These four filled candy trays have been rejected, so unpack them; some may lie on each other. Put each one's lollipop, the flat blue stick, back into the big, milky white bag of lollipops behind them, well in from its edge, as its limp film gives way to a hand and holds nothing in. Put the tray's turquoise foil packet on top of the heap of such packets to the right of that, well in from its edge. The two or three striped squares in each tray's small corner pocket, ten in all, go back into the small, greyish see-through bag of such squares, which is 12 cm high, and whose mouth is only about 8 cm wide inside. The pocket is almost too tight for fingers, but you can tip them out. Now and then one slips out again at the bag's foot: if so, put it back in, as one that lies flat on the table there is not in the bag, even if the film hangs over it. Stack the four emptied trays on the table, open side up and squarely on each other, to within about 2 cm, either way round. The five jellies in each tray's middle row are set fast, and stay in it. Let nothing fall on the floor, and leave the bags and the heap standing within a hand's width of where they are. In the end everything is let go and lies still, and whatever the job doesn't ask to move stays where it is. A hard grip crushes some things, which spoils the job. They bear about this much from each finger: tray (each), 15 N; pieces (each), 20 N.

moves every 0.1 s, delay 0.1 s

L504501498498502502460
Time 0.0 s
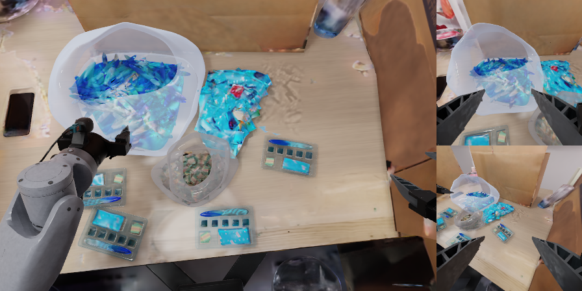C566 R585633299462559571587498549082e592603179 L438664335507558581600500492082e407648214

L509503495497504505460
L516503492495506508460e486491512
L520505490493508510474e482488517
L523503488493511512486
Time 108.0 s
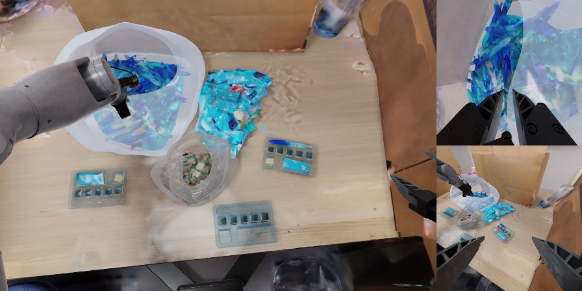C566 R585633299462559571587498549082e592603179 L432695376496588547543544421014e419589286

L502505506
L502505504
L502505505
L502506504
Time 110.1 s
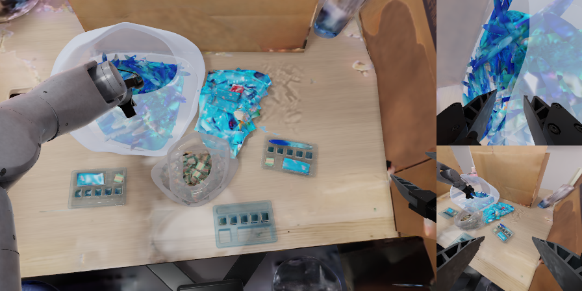C566 R585633299462559571587498549082e592603179 L433699380496587549545545423039e423595287

L494479484497493498500
L493478480496490497540
L493478477496489496540
L492483473495487496529
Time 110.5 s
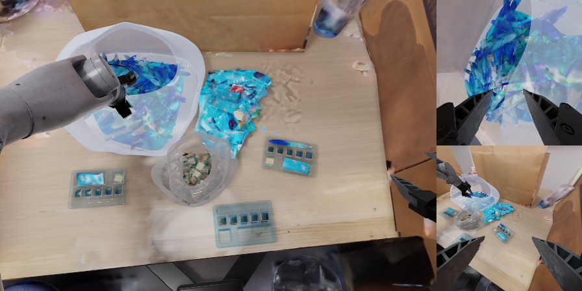C566 R585633299462559571587498549082e592603179 L430692372493590544556540428063e416587285

L490485473495485496510
L491490472495485495500
L491494471495485495500e478498485
L491498471494485495500
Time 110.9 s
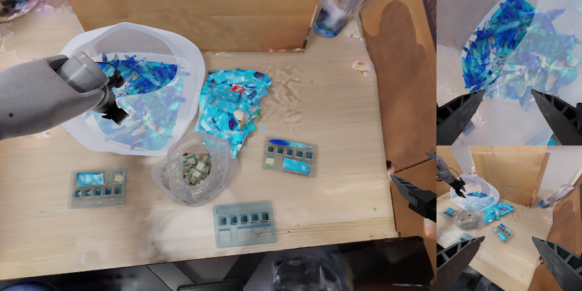C566 R585633299462559571587498549082e592603179 L426687361490593535574531440082e407582280

L492499471494484494500
L491500471494484495500
L491500471494485495500
L491500471494485495500e490492489
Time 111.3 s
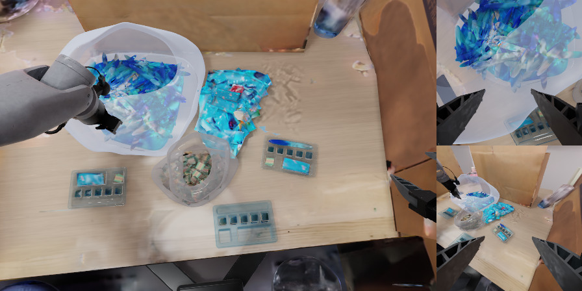C566 R585633299462559571587498549082e592603179 L422687348490597523588520457082e400582274

L490500471494484495500e491489490
L488502472494484496500
L488505471494484496500
L489510471495486496500
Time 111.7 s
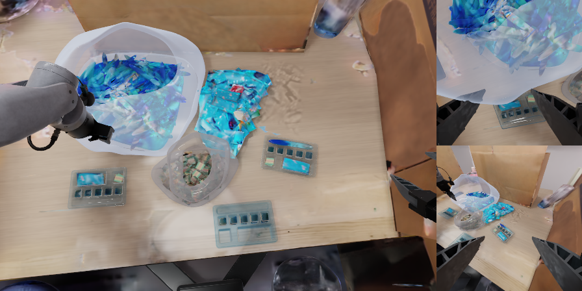C566 R585633299462559571587498549082e592603179 L418687336493599512597509479082e396580270

L490514472495487496500
L491519473495488496500
L492521476496490497500e496503496
L495515484497494499500e500500500
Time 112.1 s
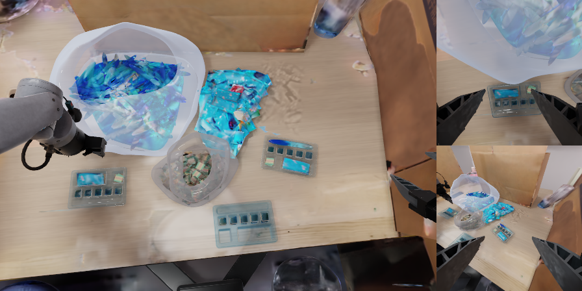C566 R585633299462559571587498549082e592603179 L414694326498600505600503497082e392582266

L496513489498497500500
L498513492499497499500
L497514490498497499500
L497512492
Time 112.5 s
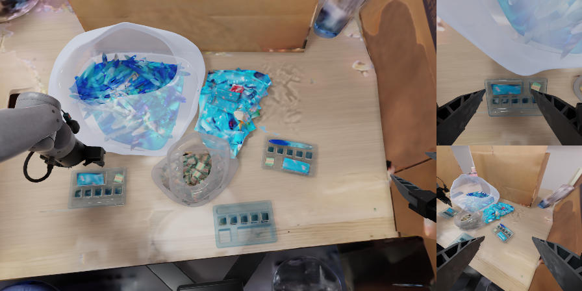C566 R585633299462559571587498549082e592603179 L413699322499600502600501503082e391583266

L498507495499499499500
L498506496
L497506497499499500500
L498507496
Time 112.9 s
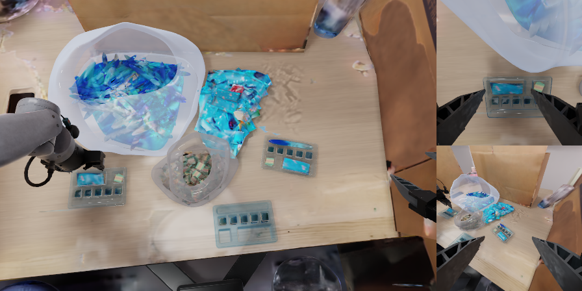C566 R585633299462559571587498549082e592603179 L412702320500600501600500505082e391585266

L499507496500499500500
L499507496500498500500
L499506496e503499503
L499504497e503498503
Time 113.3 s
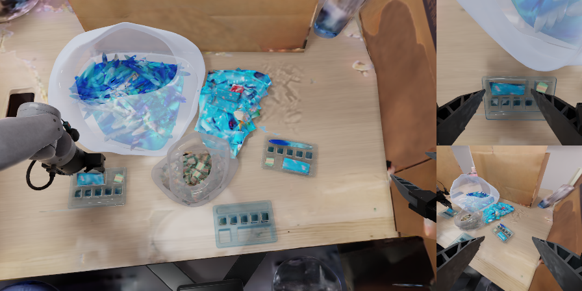C566 R585633299462559571587498549082e592603179 L412705319500600501600500507082e391586266

hold
hold
hold
L499502501
L499505501499501500500
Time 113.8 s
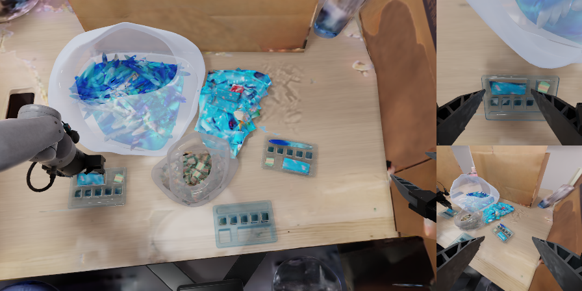C566 R585633299462559571587498549082e592603179 L412706319500600500600500507082e392586267

L500506500
L500507500
L500507500
L500506500
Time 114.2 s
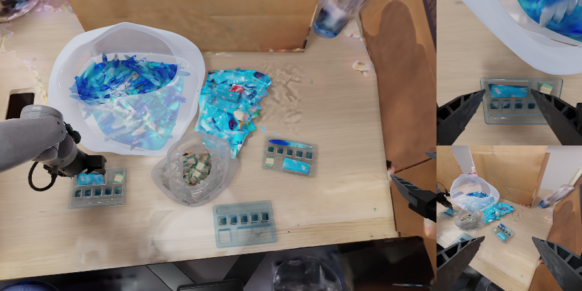C566 R585633299462559571587498549082e592603179 L412708319500600500600500506082e393587268

L501504500
L501503500
L501503500
L500503500
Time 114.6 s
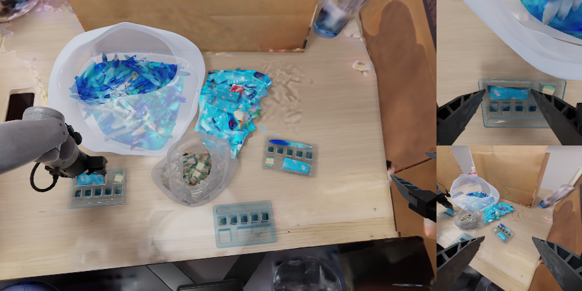C566 R585633299462559571587498549082e592603179 L412709319500600499600500506082e394588269

L500503500
L500503500
L501503500
L501503500
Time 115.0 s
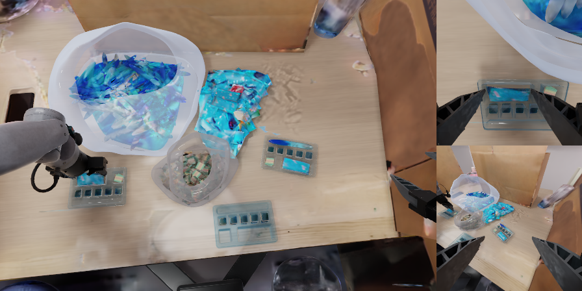C566 R585633299462559571587498549082e592603179 L412710319500600499600500506082e394589269

L500500500
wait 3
L500500499500500500495
L500500499500500500495
L500500499500500500492
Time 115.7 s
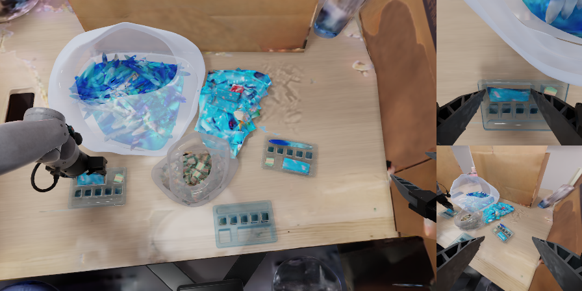C566 R585633299462559571587498549082e592603179 L411710319500600500600500506079e394589269

L501500499500500500492
L501500499500500500492
L501500499500500500492
L500500500500500500495
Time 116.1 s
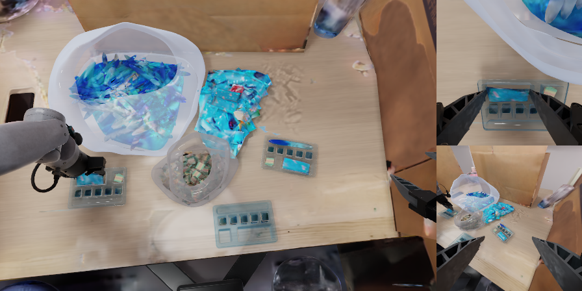C566 R585633299462559571587498549082e592603179 L412710319499600500600501506072e394589269

L500500500500500500495
L500500500500500500506
hold
hold
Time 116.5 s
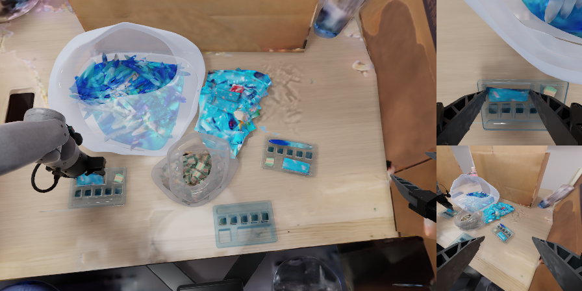C566 R585633299462559571587498549082e592603179 L412710319499600500600501506072e394589269

hold
L500494500
L500487500
L504479504
L509474507501501500500
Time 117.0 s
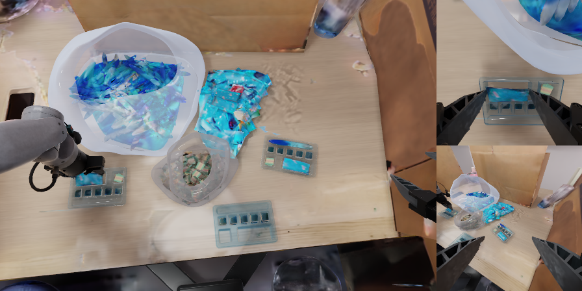C566 R585633299462559571587498549082e592603179 L412707319500600499600501506072e393587268

L513470510502502500500
L515468511503502500500
L516467511503502499500
L516467510502502499500
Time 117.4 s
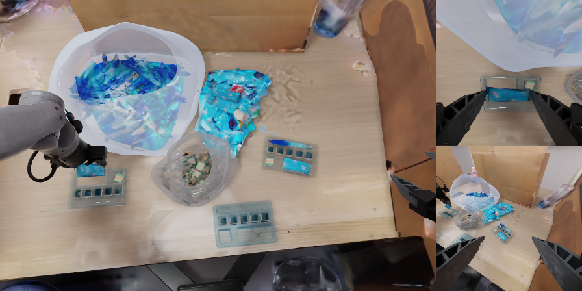C566 R585633299462559571587498549082e592603179 L417695322500600501600500504072e393581267

L517470512503502500500
L520472514504503500500
L525476515504504499500
L527479516504504499500
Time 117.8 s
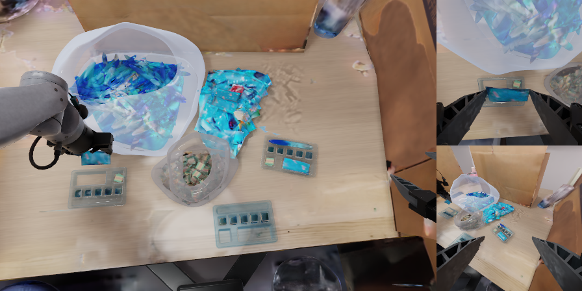C566 R585633299462559571587498549082e592603179 L425684326501600505600499501072e394575267

L529485517505504500500
L530489518505505500500
L532493517505505499500
L532497518505505499500
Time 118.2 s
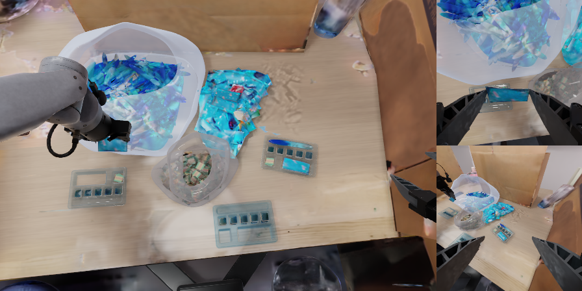C566 R585633299462559571587498549082e592603179 L437678332502599511600498495072e398572271

L531499517505505500500
L531500518505505500500
L532500517505505499500e513510513
L532500518505505499500e513511512
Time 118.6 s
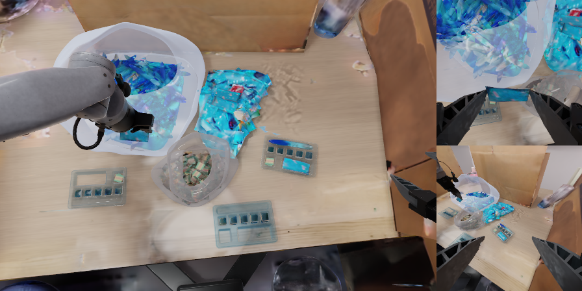C566 R585633299462559571587498549082e592603179 L450678339504598518599498488072e405573276

L532500517505504499500
L532500518505504499500
L532500517505505500500
L532500517505505500500
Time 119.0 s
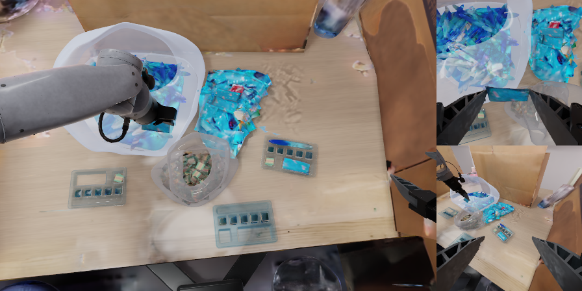C566 R585633299462559571587498549082e592603179 L463678346507597524598498482072e411577281

L533500517505505499500
L532500518505505499500e517513510
L532502517505505499500e518515510
L533505516504504499500
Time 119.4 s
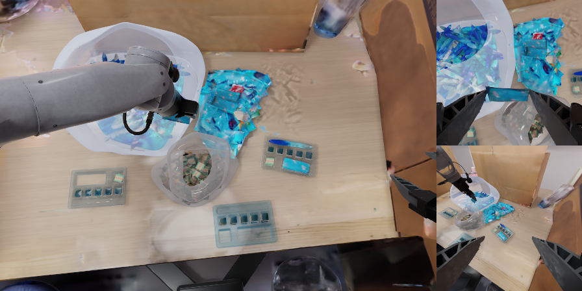C566 R585633299462559571587498549082e592603179 L476678353510595531597498474072e419580286

L532509516504504499500
L531511517505504499500
L529516515504503499500
L528518514503503499500
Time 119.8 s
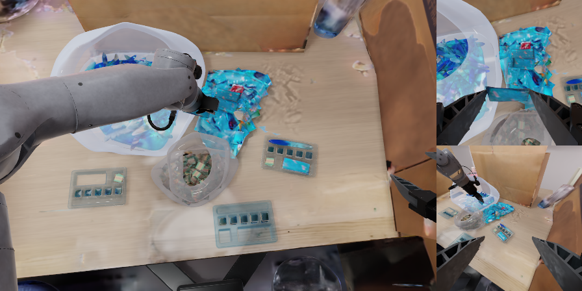C566 R585633299462559571587498549082e592603179 L489682359513592536595499469072e429586289

L525522513503503500500
L522522511503502500500
L514516506e513519501
L509514505e510517500
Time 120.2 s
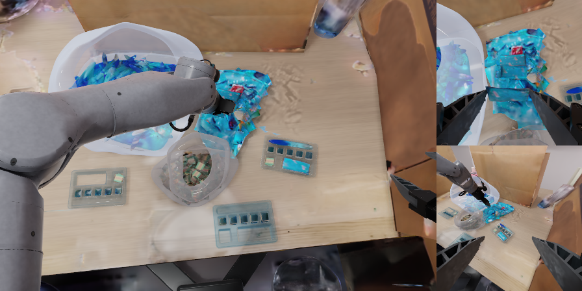C566 R585633299462559571587498549082e592603179 L498690364515591539594500465072e439593291

L509514506501501499500
L510514504
L507512503
L504507502
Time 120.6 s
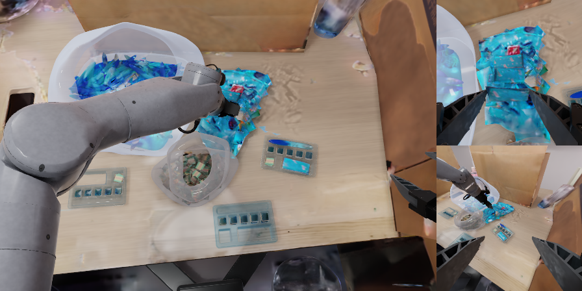C566 R585633299462559571587498549082e592603179 L502695365516590540593499464072e443599291

L503505502
L503505503
L503507502
L503507502501501500500
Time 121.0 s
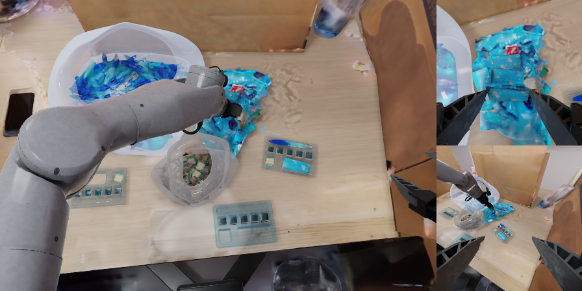C566 R585633299462559571587498549082e592603179 L504698366516590540593499464072e446601291

L503506502
L503506502
L502503502501500500514
L500501501500500500511
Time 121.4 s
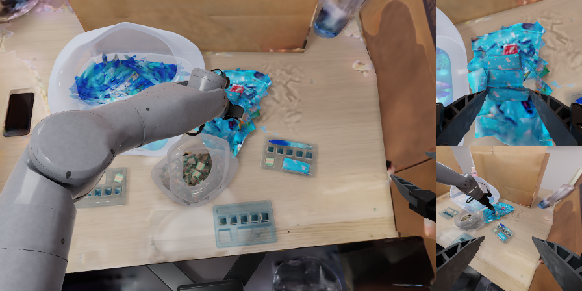C566 R585633299462559571587498549082e592603179 L505700367517590540593499463074e448603290

L499500501500500501507
hold
hold
hold
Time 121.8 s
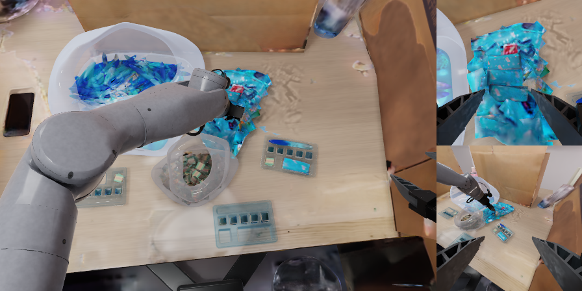C566 R585633299462559571587498549082e592603179 L505700367516590540593500463082e448603290

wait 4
L500495500499496499500
L500490500498493498500
L499483498498489497500
L495480497497485497500
L490481493496484496495
